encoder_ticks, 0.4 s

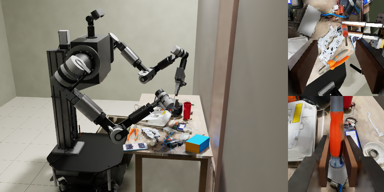R joints 134 -93 -113 -77 49 80 -40, 517 3 174, 23 73 -64, 95 -30 0, 13. L joints -136 -101 119 -80 -54 106 -42, 547 95 257, -19 -60 -78, -14 -77 62, 36. Camera 529 -1771 913, -10 93 -34, 99 11 0
3574,989,764,1174,2610,2963,1595,13,495,904,3398,1134,1428,3252,1568,36

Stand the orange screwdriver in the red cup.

3574,989,764,1174,2610,2963,1595,8,491,899,3404,1145,1411,3238,1564,36
